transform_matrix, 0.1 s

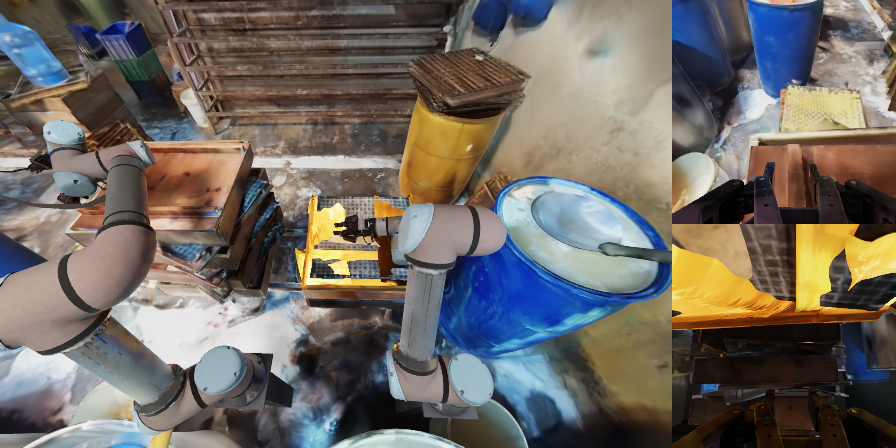R 549 38 860, 9 97 -24, -99 10 1, 36. L 463 906 1116, 0 56 -83, 100 0 0, 36. Camera -109 -3 1724, 62 4 -78, 4 -100 -2
right matrix: -0.038 -0.995 0.094 0.549 -0.234 0.101 0.967 0.038 -0.971 0.015 -0.237 0.860; gripper: 0.036
left matrix: -0.001 1.000 -0.003 0.463 0.830 0.002 0.557 0.906 0.557 -0.002 -0.830 1.116; gripper: 0.036

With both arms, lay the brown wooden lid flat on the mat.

right matrix: -0.282 -0.959 -0.013 0.568 0.085 -0.038 0.996 0.080 -0.956 0.280 0.092 0.958
